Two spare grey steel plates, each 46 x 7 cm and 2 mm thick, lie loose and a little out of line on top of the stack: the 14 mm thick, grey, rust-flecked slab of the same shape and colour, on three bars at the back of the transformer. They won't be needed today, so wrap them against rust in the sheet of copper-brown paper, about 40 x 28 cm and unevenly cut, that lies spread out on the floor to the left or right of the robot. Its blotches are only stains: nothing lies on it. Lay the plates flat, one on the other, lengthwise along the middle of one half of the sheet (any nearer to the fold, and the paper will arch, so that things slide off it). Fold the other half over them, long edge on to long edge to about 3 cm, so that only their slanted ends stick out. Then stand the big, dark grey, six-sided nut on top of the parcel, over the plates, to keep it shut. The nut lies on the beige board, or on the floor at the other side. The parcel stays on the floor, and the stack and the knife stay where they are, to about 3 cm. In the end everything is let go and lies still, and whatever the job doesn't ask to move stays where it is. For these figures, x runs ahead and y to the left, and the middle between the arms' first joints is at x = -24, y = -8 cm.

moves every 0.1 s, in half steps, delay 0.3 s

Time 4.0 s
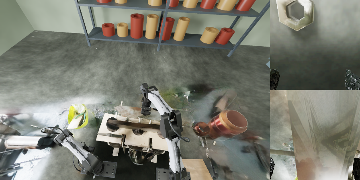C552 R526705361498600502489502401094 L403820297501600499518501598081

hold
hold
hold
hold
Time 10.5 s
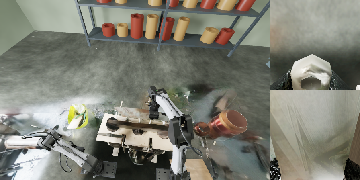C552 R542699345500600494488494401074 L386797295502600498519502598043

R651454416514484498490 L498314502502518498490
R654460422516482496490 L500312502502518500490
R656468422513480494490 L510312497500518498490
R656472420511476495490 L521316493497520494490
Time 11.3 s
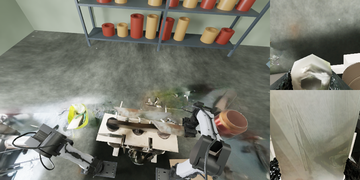C552 R593696314495599491483490402074 L383742296499600499531501595043

R660476425507472489490 L595344505500570496490
R667478428505474487490 L623378506500584496490
R667476426505474487490 L635404502500592496490
R663494427503476488490 L643436502502596496490
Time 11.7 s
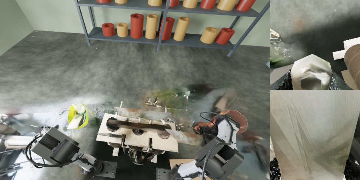C552 R618697300494600494486493401074 L388717296499600498547502588043

R656510426503476488490 L653462496499596494490
R633550432501478488490 L655482496499596494490
R616580442501480488490 L649488499502594496490
R586608464500484486490 L645492501504592498490
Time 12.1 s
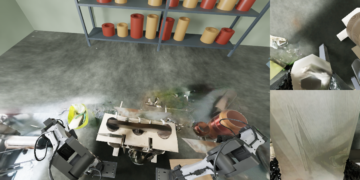C552 R644700288494600496491495401074 L407703298499600498581502559043

R570624480502486484490 L641494500504590498490
R551634492502490482490 L641496500504588498490
R540642493502492482490 L637498498504584498490
R534648496502496482490 L636500496504578498490
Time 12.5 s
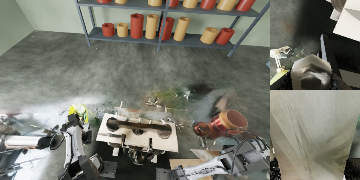C552 R657719279492600495496495400074 L431702300499600497599502511043

R536648498502496480490 L633500497504574496490
R528644501504498479490 L631500499504570496490
R518642502504498479490 L632500507504570496490
R496638504504498479490 L639494522507572491490
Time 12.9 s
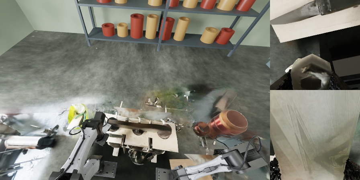C552 R657746278490599494499494400074 L454702301497600497590502457043

R485636506504498481490 L649488535513574486490
R475632509504500481490 L655486536514576482490
R474632515504500481490 L659488532512582482490
R480628518504500481490 L660492528508584483490
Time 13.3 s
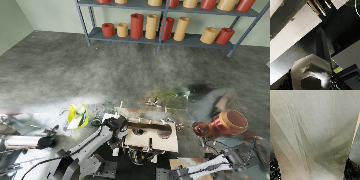C552 R650777276491599494499494400074 L476704299491599493559500419043

R490626517504500481490 L660494528508586483490
R510618517506502481490 L652508525506576483490
R535612520506502479490 L644520524506566483490
R553594522506502479490 L613538521506544483490
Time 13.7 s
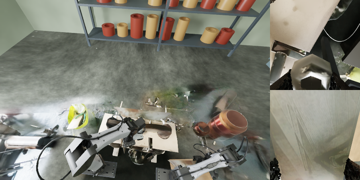C552 R638800276491599493500493400074 L495705301491600496526499403043

R557580522506502481490 L589546520506528483490
R550560518504500485490 L560544515506516483490
R540548516503500490490 L548538513506510483490
R532520512501500492490 L539520510506508485490
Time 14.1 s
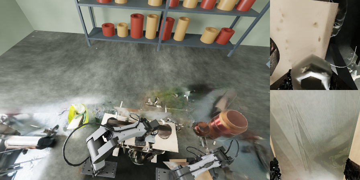C552 R635822276494600494500494400074 L513712304491600497498497400043

R527500511501500494490 L529508503505508487490
R527490511 L520500500503506490490
R527490511 L518498498503506492490
R527490509 L516498496503506492490
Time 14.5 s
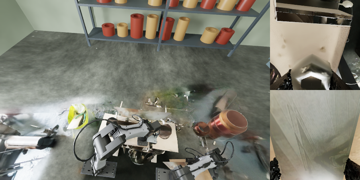C552 R637831277497600495499495400074 L517719306494600499495499400043

R527490509 L516498496501506492490
R527492509 L514498496501506492490
R525492509 L511498495501506492490
R525492509501500494490 L511498495501504494490
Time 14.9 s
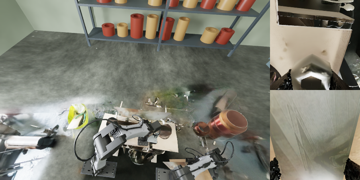C552 R637831277497600495499495400074 L518719306494600500494499400043

R523492507501500494490 L509498495499502494490
R517494506 L508498497
R504494502 L508498497
R500494498 L508498497
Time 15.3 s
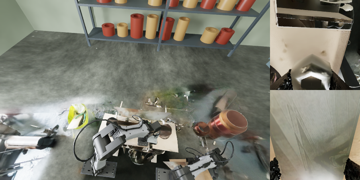C552 R639830278498600496499496400074 L518719306495600501492500400043

R500494498 L506498497
R500494498 L506498497
R500494498 L506498497
R500494498 L504498498
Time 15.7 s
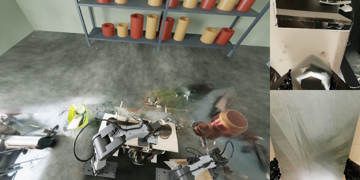C552 R641830278500600496499496400074 L518719306496600501492500400043

R502494500
R506494501
R508494501
R508494501
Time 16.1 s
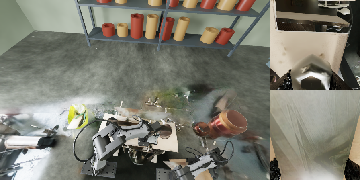C552 R639830278499600496499496400074 L519719306497600500492500400043

R504496502 L496498502
L494498503
R496502498 L496498504
R496502498 L496498504
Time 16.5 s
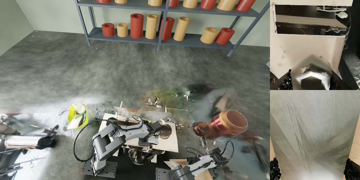C552 R641830278500600496499496400074 L520719305499600499492499400043

R496502498 L496498504
R496502498500500500520 L496498502502500502526
R496502498500500500520 L496498502502500502526
R496502498500500500515 L496498502502500502520
R496504498 L496498502
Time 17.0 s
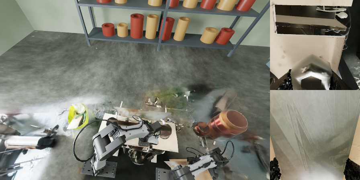C552 R641829278500600496499496400076 L520719305499600499492499400045

R494504499 L496498502
R494504499 L496498502
R496478498 L496474502
R496452498 L496448502
